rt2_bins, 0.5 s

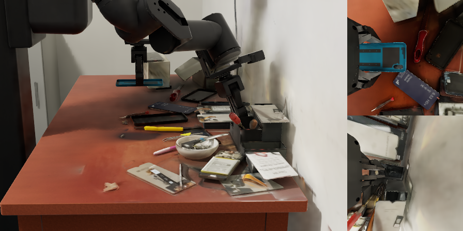R 457 -53 49, 37 -18 -91, 16 -95 26, 15. L 165 321 70, 0 0 -100, 0 -100 0, 77. Camera 195 -1340 460, 5 95 -30, 100 -5 0

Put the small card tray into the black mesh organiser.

0 133 127 120 128 127 129 237 128 128 128 128 128 128 97
